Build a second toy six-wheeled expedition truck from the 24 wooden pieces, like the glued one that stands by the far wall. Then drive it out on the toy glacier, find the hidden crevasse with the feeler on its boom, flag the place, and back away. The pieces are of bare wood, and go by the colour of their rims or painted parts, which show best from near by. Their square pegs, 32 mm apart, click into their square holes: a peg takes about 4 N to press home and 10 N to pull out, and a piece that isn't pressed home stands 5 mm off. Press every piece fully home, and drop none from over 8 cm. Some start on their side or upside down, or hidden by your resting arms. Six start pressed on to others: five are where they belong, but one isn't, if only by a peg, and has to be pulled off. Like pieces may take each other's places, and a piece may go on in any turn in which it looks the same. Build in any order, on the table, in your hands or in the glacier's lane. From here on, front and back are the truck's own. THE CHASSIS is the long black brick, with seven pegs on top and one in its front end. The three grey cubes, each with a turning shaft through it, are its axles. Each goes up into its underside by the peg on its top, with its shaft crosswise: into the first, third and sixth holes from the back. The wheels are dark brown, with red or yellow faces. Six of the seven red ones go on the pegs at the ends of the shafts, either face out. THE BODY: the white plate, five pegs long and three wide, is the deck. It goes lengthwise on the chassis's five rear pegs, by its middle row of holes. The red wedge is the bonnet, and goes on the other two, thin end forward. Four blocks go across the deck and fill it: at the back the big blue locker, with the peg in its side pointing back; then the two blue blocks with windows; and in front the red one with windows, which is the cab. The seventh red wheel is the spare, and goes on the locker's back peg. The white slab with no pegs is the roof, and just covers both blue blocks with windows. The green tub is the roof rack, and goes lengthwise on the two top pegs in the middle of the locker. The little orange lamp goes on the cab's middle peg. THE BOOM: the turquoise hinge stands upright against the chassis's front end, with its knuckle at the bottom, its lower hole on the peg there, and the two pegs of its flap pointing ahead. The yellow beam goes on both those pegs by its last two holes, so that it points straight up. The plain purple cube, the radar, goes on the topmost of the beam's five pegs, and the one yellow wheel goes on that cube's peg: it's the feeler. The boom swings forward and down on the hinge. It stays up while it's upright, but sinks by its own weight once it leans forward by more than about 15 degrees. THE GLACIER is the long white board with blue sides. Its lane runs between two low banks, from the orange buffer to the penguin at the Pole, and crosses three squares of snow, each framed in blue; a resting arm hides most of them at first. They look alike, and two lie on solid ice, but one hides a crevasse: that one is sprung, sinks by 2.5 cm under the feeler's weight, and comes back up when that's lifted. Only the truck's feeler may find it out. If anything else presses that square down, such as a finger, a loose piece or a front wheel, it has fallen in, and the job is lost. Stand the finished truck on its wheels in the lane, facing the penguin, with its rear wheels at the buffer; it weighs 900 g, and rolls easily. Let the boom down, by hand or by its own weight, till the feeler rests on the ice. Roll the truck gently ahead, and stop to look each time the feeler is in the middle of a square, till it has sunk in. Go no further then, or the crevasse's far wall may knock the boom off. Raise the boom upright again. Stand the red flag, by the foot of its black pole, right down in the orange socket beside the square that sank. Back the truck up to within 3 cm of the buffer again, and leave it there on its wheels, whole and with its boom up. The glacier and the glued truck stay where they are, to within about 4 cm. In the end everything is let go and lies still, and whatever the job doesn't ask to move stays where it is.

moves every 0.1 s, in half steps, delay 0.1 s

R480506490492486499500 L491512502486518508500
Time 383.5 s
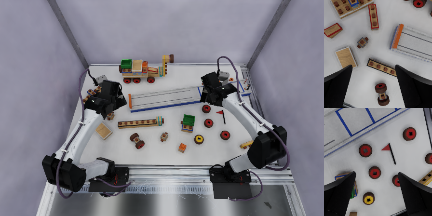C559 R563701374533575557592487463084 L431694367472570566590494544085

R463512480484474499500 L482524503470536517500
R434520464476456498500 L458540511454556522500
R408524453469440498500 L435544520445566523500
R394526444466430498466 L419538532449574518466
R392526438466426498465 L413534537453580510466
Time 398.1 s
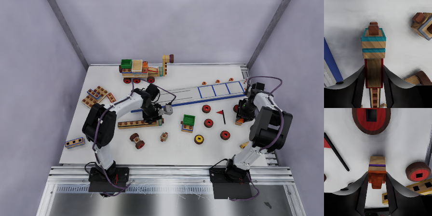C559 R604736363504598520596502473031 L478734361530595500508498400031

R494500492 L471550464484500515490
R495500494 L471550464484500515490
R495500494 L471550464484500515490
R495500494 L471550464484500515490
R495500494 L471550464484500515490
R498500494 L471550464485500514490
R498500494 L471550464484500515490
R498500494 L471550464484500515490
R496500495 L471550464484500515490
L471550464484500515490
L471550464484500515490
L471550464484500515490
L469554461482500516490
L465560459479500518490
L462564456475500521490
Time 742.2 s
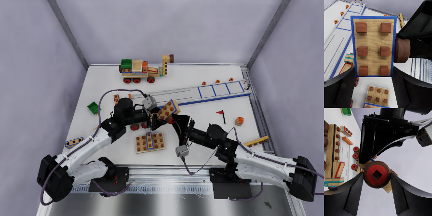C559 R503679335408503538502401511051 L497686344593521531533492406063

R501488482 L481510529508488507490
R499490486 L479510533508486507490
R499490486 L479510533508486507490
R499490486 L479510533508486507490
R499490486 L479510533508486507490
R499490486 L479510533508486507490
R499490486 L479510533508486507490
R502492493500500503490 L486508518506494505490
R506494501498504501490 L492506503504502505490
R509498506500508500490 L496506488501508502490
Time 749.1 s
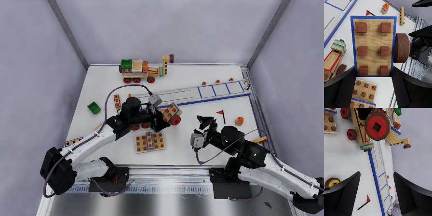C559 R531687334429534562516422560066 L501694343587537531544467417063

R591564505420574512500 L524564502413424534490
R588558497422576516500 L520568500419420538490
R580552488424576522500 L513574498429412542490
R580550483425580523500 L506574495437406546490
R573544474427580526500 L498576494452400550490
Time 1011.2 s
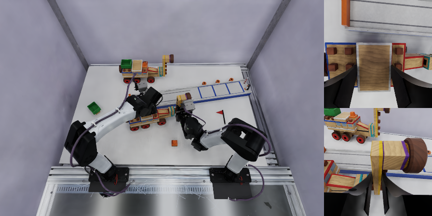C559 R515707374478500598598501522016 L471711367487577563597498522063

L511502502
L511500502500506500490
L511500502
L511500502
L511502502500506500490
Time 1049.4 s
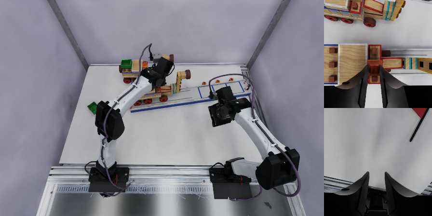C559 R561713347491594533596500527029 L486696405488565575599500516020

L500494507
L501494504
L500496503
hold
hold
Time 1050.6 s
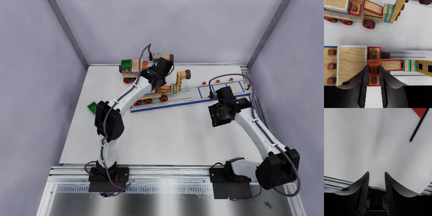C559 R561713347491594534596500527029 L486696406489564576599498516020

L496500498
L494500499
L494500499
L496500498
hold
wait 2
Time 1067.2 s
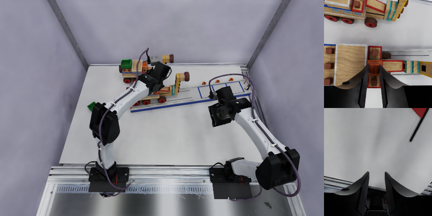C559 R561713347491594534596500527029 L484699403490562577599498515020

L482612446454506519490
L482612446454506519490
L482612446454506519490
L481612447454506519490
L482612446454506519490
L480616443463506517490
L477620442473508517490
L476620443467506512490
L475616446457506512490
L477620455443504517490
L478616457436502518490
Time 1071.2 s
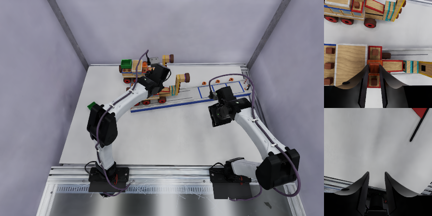C559 R561713347491594534596500527029 L484698402491560579599496514020

L477612459435502506490
L483610457436502518490
L487606455443502527490
L483608450456502528490
L482608449467502527490
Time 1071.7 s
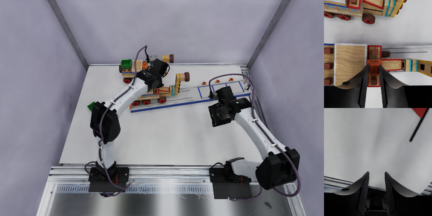C559 R561713347491594534596500527029 L484699404494568573599495513020

L482608449471504524490
L483608450468504524490
L481608451462504523490
L483610453461504524490
L483610453459504523490
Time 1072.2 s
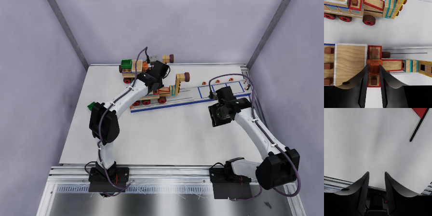C559 R561713347491594534596500527029 L484699403493565576599495514020

L483610453459504523490
L483610453459504523490
L483610453459504523490
L485582464470502517490
L489554476481502511490
L493526488489500506490
L499500498500500500490
L499502498491500502490
L500502497484502505490
L500502497484502505490
L498502501488500504490
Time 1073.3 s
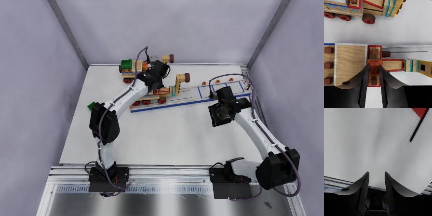C559 R561713347491594534596500527029 L484699402493567574599496513020

L494504502492500503490
L496502505
L496502505
L496502505
L496502505
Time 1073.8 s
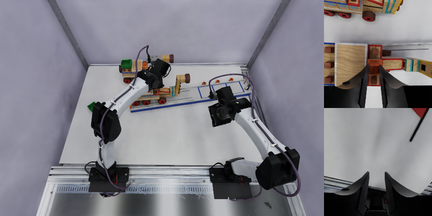C559 R561713347491594534596500527029 L485699402493569572599498512019

L496502505
L496502505
L497502502
L497502502
L497502502
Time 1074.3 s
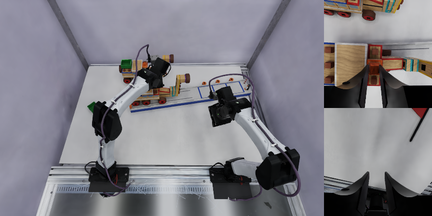C559 R561713347491594534596500527029 L485699402493570571599498512019

L495516496497498502490
L494532489491500504490
L494532489491500504490
L493542483488500507490
L492552479483502507490
L489560476480502510490
L491560474480502510490
L490566473478502511490
L487570470476502511490
L488576467474502512490
L487582465472504513490
L487588462471504514490
L486588461471504514490
L486588461471504514490
L486588461471504514490
L486588461471504514490
L486588461471504514490
L486588461471504514490
L486588461471504514490
L486588461471504514490
L486588461470504513490
L485594456466504515490
L483600453465504516490
L482606449461504519490
L481610447459504518490
L480614443457506519490
L479620441455506521490
L478622439454506522490
L478622439454506522490
L478620439454506522490
L479620438454506522490
L479620438454506522490
L479620438453506520490
L479620438454506522490
L479620438454506522490
L479620438455506521490
L479622438454506522490
L478622439454506522490
L479624438454506522490
L478622439454506522490
L479622438454506522490
L478622439454506522490
L478624439454506522490
L479622438454506522490
L479622438454506522490
L478622439454506522490
L478622439454506522490
L478622439453506520490
L478622439453506520490
L479622438454506522490
L479622438454506522490
L478622439454506522490
L478622439454506522490
L478622439453506520490
L478622439453506520490
L479622438454506522490
L478618444448504514490
L478612449443502507490
L480612450444504512490
L483610450449502518490
L485610449458502524490
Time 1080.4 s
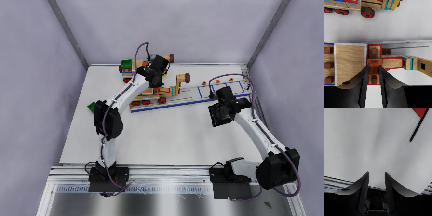C559 R561713347491594534596500527029 L485699403495574567599497511019

L484612447465504526490
L482614446471504524490
L480616443477504522490
L477618442473504517490
L473620440468502511490
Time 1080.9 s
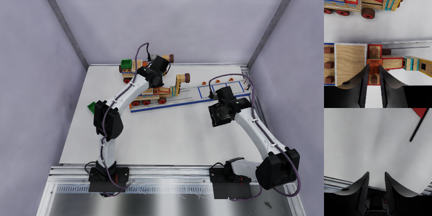C559 R561713347491594534596500527029 L485699403494572569599497511019

L474620442457502509490
L474618445450500510490
L477616445445500513490
L481614447446500518490
L480614445453502520490
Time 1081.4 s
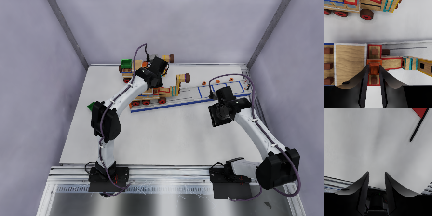C559 R561713347491594534596500527029 L484699403497572569599495510019

L478614444459502523490
L480614445463502520490
L480614445463502520490
L480614445463502520490
L480614445461502521490
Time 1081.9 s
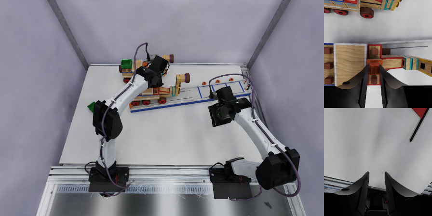C559 R561713347491594534596500527029 L484699403496573568599496510019

L480614445461502521490
L480614445461502521490
L480614445461502521490
L480614445461502521490
L483584457472500516490
L489552471481500511490
L494522485491500504490
L499492498500500500490
L499494498
L499494498
L498494497
L498494497
L498494497
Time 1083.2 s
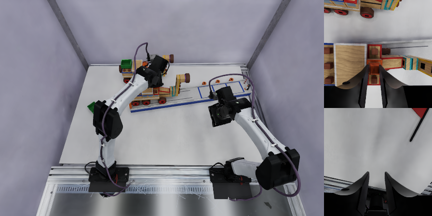C559 R561713347491594534596500527029 L485699403496574567599496510019

L498494497
L498496497
L499494498
L499498498
L499500498
L498498497504500502490
L498494494507502502490
L498494494507502502490
L498496494507500502490
L498496494507500502490
L498496494505500504490
L497498492505500504490
L497498492505500504490
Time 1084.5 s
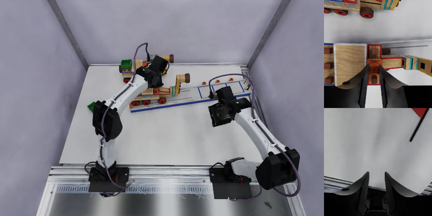C559 R561713347491594534596500527029 L485699403497573568599496509019

L497498492
L498496497
L499496498
hold
hold
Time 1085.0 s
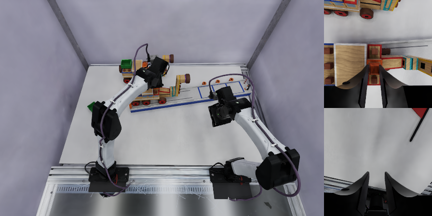C559 R561713347491594534596500527029 L485699402497572569600496509019

hold
hold
hold
hold
hold
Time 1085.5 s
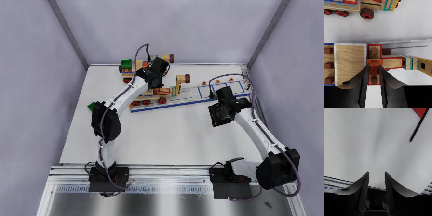C559 R561713347491594534596500527029 L485699402496572570600497509019

R508488467493500498500
R515478436489500496500 L497498500
R527456395486500495500 L491484492497500502490
R535438369489500496500 L485468484492500506490
R535432359493500498500 L482464476487500510490
R535432362 L476464471484500512490
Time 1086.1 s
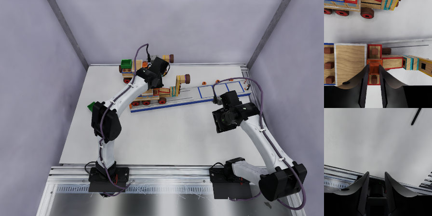C559 R565707334492595531596499526029 L484698401495573568600498509019

R526448394499500498500 L473480457479504515490
R520462423502500499500 L474498445473508517490
R511480454 L485494429475514516490
R508488477 L487488412475522516490
R504492492 L501474400478530511490
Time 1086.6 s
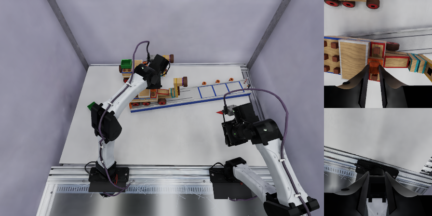C559 R568698318490593535596500527029 L482694394492578562600505506019

R502494499 L510460393485538504490
R503492500 L545450397495548494490
R501492502 L585442410507556482490
R501494502 L631446435516560471490
R501496502 L668454458519560461490
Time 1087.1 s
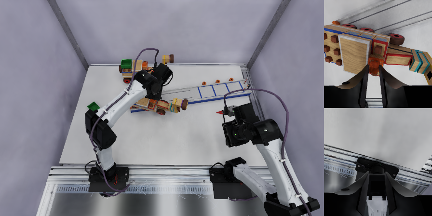C559 R569698317491593535596499527029 L483694374497584554597515482019

L702466484523558453490
L725468508527556445490
L741484523527552443490
L750502532526550444490
L753514532522548446490
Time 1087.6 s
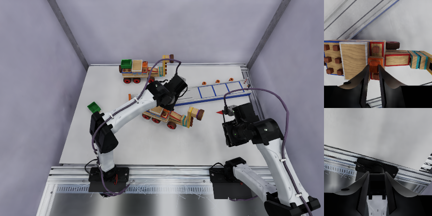C559 R569698317492593535596499527029 L504699364515585551588512454017

L758510533524546442490
L756506530523542441490
L758536523517542443490
L746580507510542450490
L730620489502542459490
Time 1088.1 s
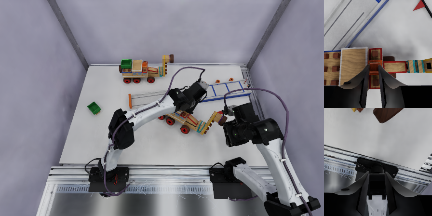C559 R569698317492593535596499527029 L533705369534575556579510439017

L697648466493540470490
L667670446484540482490
L629670429477538489490
L600676416471534494490
L574678408466532501490
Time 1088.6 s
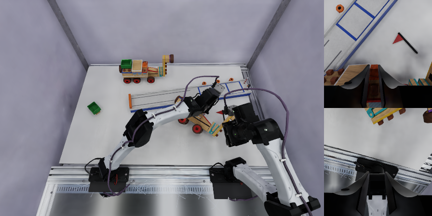C559 R569698317492593535596499527029 L557716376550560562574508433016

L548676407463528507490
L535632419465524503490
L528614427465520503490
L525616427466520505490
L525616427466520505490
